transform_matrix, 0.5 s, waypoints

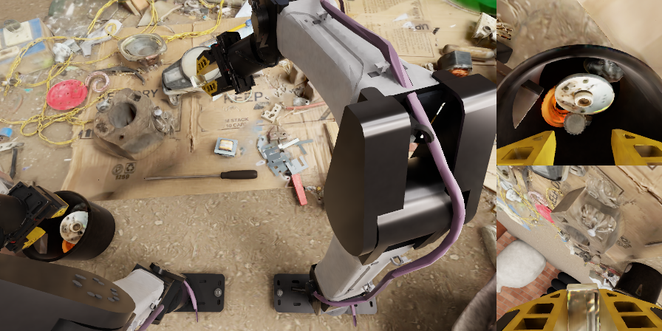R 382 84 193, 9 80 -60, -74 -34 -57, 20. L 121 367 120, 9 8 -99, 81 -58 3, 38. Camera 38 -9 573, 39 2 -92, 1 -100 -2
right matrix: 0.662 -0.744 0.093 0.382 -0.498 -0.343 0.797 0.084 -0.561 -0.573 -0.597 0.193; gripper: 0.020
left matrix: 0.577 0.812 0.088 0.121 0.809 -0.583 0.076 0.367 0.113 0.028 -0.993 0.120; gripper: 0.038

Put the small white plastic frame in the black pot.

right matrix: 0.663 -0.743 0.093 0.382 -0.497 -0.344 0.797 0.084 -0.560 -0.574 -0.597 0.193; gripper: 0.014
left matrix: 0.152 0.784 0.602 0.179 0.931 -0.319 0.180 0.299 0.333 0.533 -0.778 0.182; gripper: 0.037
